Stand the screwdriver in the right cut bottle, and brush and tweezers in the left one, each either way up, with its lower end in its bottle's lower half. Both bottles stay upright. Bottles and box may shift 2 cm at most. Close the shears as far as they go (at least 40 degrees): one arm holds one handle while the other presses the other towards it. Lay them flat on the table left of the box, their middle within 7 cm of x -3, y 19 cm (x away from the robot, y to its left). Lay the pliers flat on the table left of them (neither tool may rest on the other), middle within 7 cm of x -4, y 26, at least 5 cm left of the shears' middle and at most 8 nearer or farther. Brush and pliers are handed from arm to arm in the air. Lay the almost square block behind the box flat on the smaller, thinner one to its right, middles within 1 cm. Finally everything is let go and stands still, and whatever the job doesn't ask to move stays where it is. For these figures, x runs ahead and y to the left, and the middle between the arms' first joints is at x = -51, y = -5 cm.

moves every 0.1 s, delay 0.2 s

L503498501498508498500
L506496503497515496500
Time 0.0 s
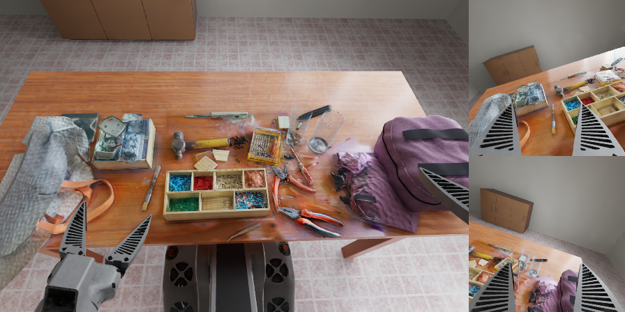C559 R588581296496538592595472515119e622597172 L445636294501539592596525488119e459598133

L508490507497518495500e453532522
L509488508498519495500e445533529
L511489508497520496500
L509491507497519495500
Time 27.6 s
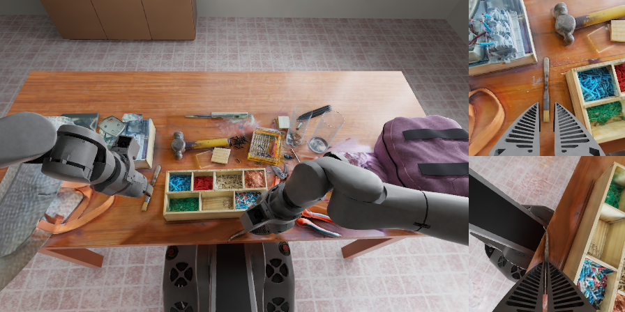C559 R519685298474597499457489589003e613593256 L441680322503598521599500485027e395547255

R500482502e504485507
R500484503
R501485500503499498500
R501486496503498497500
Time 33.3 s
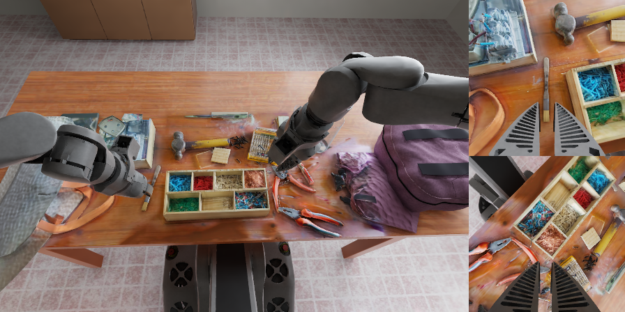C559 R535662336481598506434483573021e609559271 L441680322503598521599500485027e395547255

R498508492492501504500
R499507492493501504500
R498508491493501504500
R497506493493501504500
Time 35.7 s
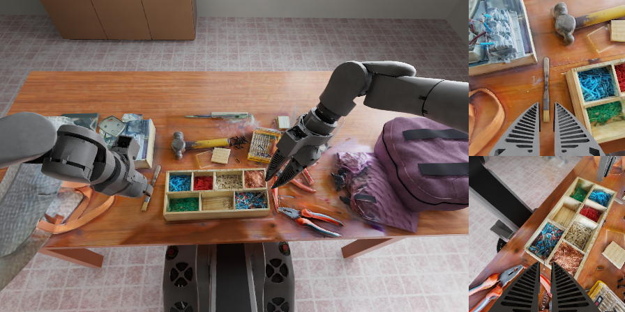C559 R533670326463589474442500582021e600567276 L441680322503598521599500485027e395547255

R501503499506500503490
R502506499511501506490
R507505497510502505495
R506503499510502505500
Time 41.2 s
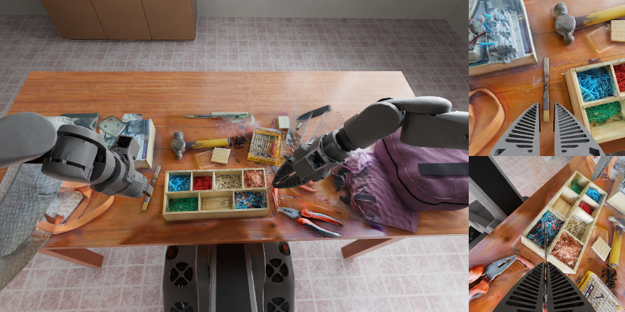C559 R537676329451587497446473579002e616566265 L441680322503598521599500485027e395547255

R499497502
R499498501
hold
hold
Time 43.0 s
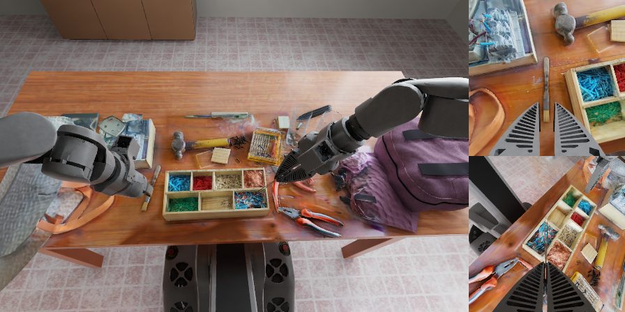C559 R536660325454589500443471576002e621557259 L441680322503598521599500485027e395547255

R504490492504499496498
R503491492503499496498
R503495495502500497498
R504500499e502504497
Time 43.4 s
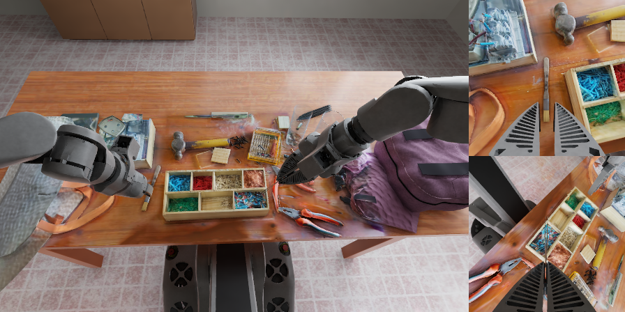C559 R536655322459591504440469573002e624553256 L441680322503598521599500485027e395547255

R504503500e501505498
R502505498
R502505498
R503505498
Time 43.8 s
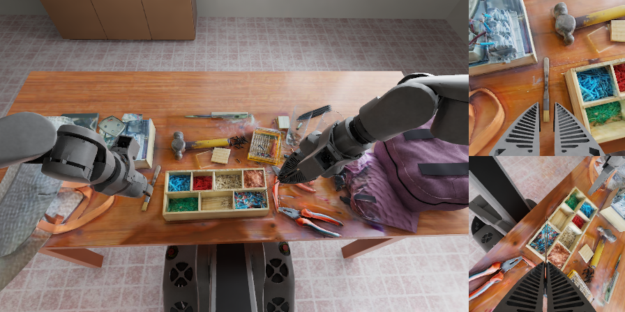C559 R537654322459591505439469573002e624553255 L441680322503598521599500485027e395547255

R502504498
R502503499
hold
hold
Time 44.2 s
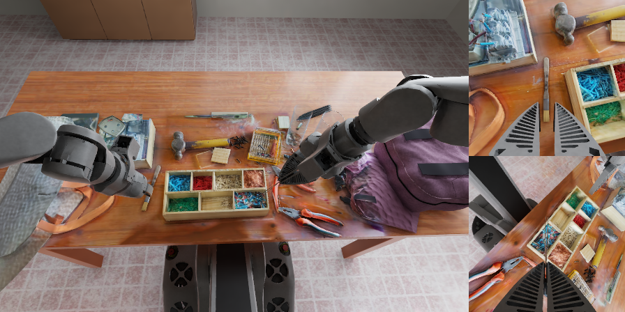C559 R537655322460591505439469573002e624553255 L441680322503598521599500485027e395547255

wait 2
R503501503501499498498e498498503
R512502513505496492498e495491508
R523499530511493484498e490482515
R532490549518490477498e484472519
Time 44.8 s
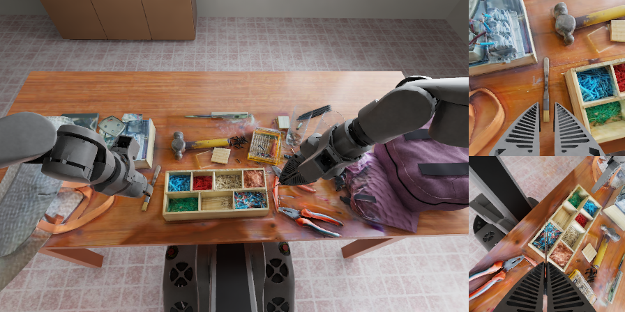C559 R540657323464593506436471571002e623551256 L441680322503598521599500485027e395547255

R538476565523488473498e480464521
R537455578527486471498e476458520
R532434588530485470498e473454517
R522418587531485471498e471453513
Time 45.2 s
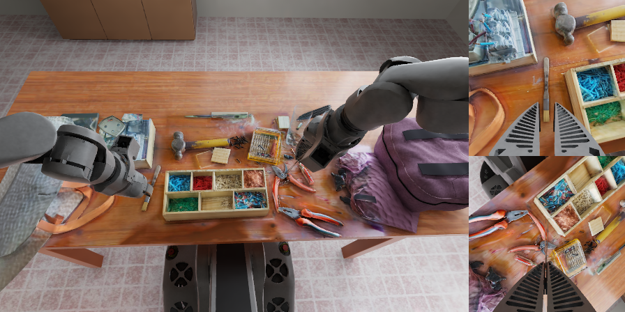C559 R556651347496595532417479552002e616540262 L441680322503598521599500485027e395547255

R512409579530486474498e472455508
R501411564526488479498e475461504
R494424547520490484498e480469501
R493449527513493490498e487480499
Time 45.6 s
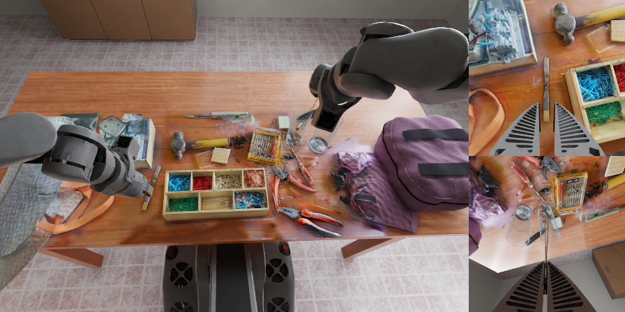C559 R563619379516571569404495528002e607525266 L441680322503598521599500485027e395547255

R496476511506497496498e494491499
R497492503
R498496501
R498496501
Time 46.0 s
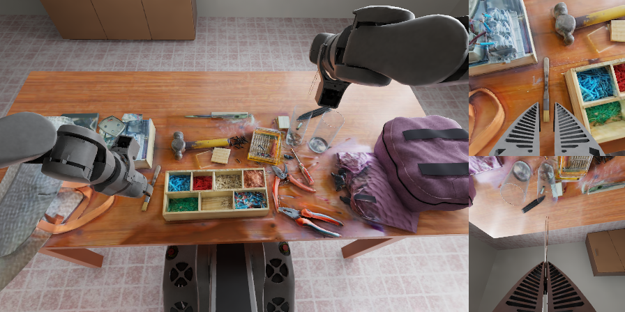C559 R561608385518561577403500522002e603519266 L441680322503598521599500485027e395547255

R498496501
R499496501
R499497501
hold
hold
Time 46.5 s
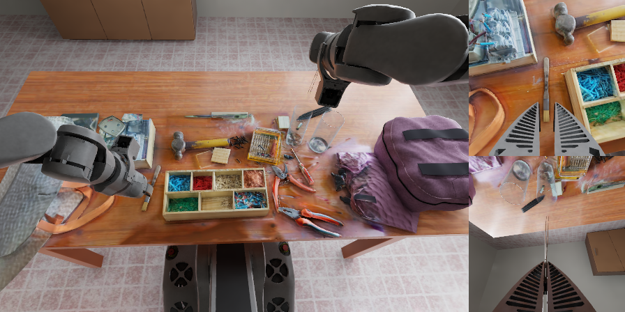C559 R561607386517561577402500522002e603519266 L441680322503598521599500485027e395547255

hold
R500506500
R500512500
R501519499
R501520499
R501520499
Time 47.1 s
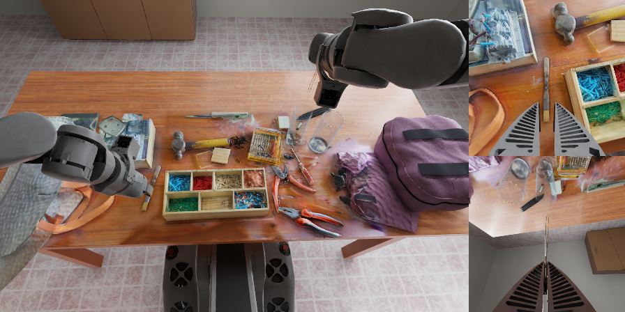C559 R561609386517560578402499522002e603520267 L441680322503598521599500485027e395547255

R501520499
R501520499
R502518499
R502518499
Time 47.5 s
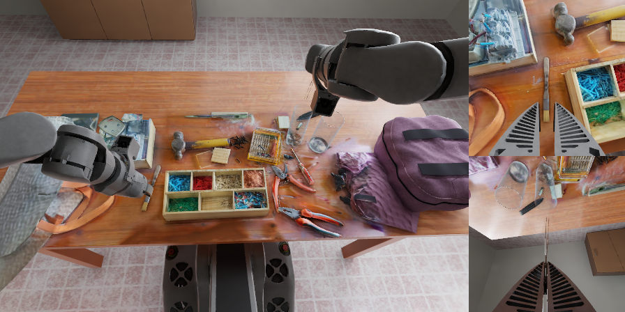C559 R561615386517560578402499522002e602523269 L441680322503598521599500485027e395547255

R501519498
R501520498
R501520498
R501520498
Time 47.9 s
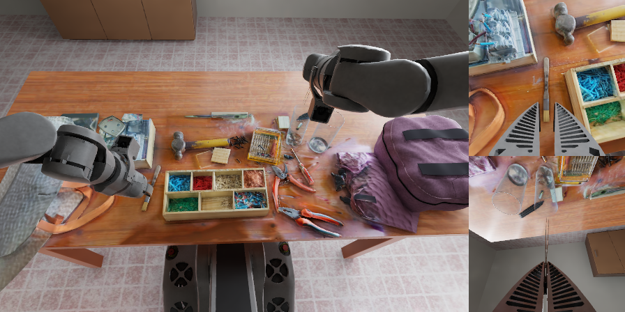C559 R561621386517560578402499522002e602526271 L441680322503598521599500485027e395547255

R501520498
R501520498
R501518498
R501518498
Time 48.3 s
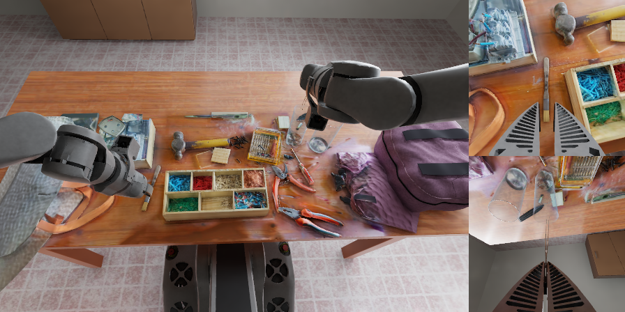C559 R561627386517560578402499522002e601529272 L441680322503598521599500485027e395547255

R501519498
R501520498
R501520498
R501520498
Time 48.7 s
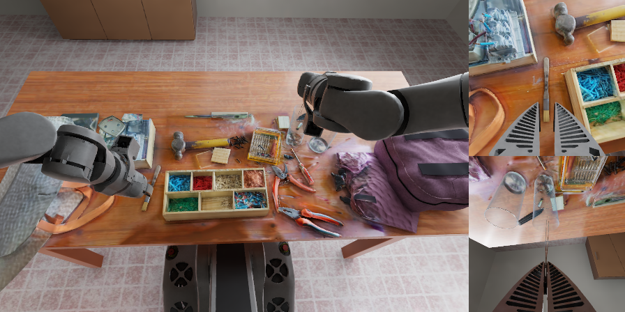C559 R561632386517560578402499522002e600533274 L441680322503598521599500485027e395547255

R501520498
R501519497
R501518497
R501517498
